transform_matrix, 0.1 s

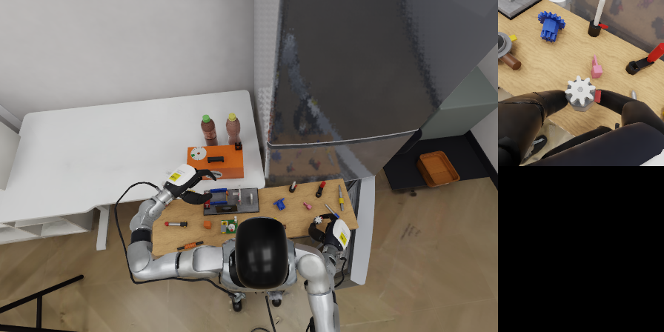R 182 -251 68, 66 40 -63, 60 -79 13, 30, tips -19 99 189, -19 142 196, -18 101 111, -38 101 107, -57 105 101. L 285 159 207, -2 -81 -58, 89 -28 35, 48, tips 10 89 194, 11 153 198, 12 102 112, 31 108 109, 50 113 101. Camera -112 24 1120, 46 -1 -89, -3 -100 -1
right matrix: 0.451 0.596 0.664 0.182 0.462 -0.793 0.398 -0.251 0.764 0.127 -0.633 0.068; gripper: 0.030; thumb: -0.019 0.099 0.189; index: -0.019 0.142 0.196; middle: -0.018 0.101 0.111; ring: -0.038 0.101 0.107; little: -0.057 0.105 0.101
left matrix: 0.447 0.894 -0.022 0.285 0.514 -0.277 -0.812 0.159 -0.732 0.351 -0.583 0.207; gripper: 0.048; thumb: 0.010 0.089 0.194; index: 0.011 0.153 0.198; middle: 0.012 0.102 0.112; ring: 0.031 0.108 0.109; little: 0.050 0.113 0.101

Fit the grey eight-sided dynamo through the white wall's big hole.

right matrix: 0.337 0.678 0.653 0.192 0.533 -0.709 0.461 -0.235 0.776 0.193 -0.600 0.077; gripper: 0.000
left matrix: 0.450 0.876 -0.171 0.283 0.435 -0.383 -0.815 0.132 -0.780 0.293 -0.553 0.194; gripper: 0.045
